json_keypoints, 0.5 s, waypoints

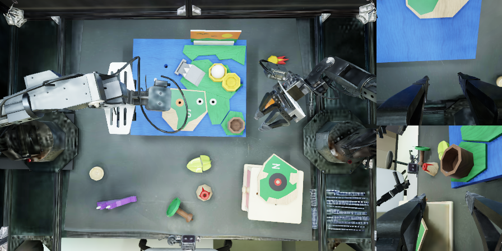R 55 -200 139, -56 71 -42, 60 0 -80, 49. L 97 143 222, 3 -7 -100, -100 1 -3, 35. Camera 6 -14 861, 5 2 -100, 0 -100 -2
{"right": {"points": [122.6, -285.5, 189.5, 34.4, -199.9, 167.1, 75.9, -199.6, 111.7]}, "left": {"points": [93.4, 151.6, 342.1, 69.6, 143.7, 221.6, 124.9, 143.2, 223.4]}}

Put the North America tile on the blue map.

{"right": {"points": [108.8, -357.8, 157.2, 4.5, -293.3, 181.4, 14.3, -289.3, 112.6]}, "left": {"points": [90.9, 164.2, 352.6, 68.3, 152.5, 232.2, 123.4, 152.5, 234.5]}}
